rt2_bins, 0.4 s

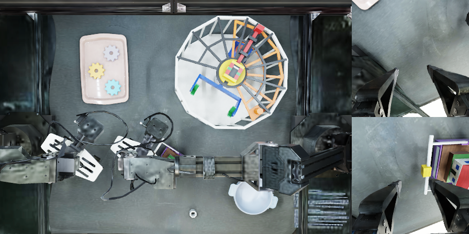R -20 92 87, -1 -1 -100, -53 -85 1, 44. L -10 249 142, 1 1 -100, -56 -83 -1, 49. Camera 113 0 897, -3 -1 -100, 0 -100 1

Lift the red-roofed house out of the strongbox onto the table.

0 112 97 145 125 127 128 73 128 128 128 128 128 128 57
